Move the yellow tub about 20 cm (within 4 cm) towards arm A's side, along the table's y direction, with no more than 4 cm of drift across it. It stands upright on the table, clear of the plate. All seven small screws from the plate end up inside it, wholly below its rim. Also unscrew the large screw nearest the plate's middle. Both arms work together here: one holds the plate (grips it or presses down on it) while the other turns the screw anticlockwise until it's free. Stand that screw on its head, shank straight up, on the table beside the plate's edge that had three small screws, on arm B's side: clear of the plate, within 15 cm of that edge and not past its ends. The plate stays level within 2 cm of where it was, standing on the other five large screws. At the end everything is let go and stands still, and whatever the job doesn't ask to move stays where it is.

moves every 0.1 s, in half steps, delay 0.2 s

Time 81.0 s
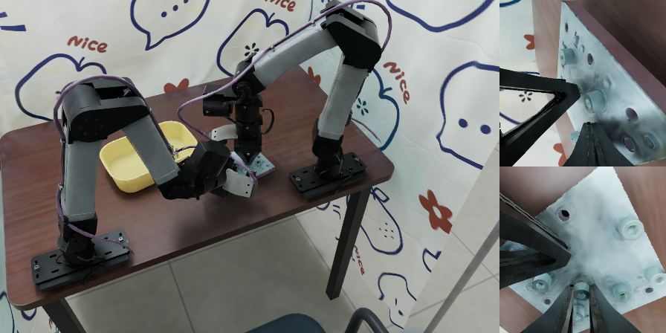C545 R494698447501600498501502600011 L489698442544547576477588458000

R495498496 L491518494495500507500
R496502498 L491518494495500507500
R496502498 L491518494495500507500
R496502498 L491518494495500507500
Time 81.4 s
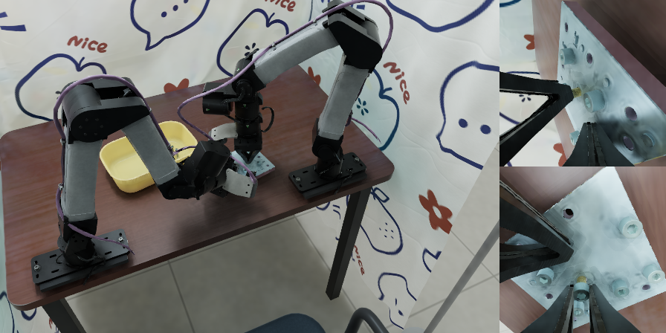C545 R494696446501600498499502600011 L489698442544548576477588458000

R496502498 L491518494495500507500
R496502498 L491518494495500507500
R496502498 L491518494495500507500
R496502498 L491518494495500507500
R496502498 L491518494495500507500
R496502498 L491518494495500507500
R496502498 L491518494495500507500
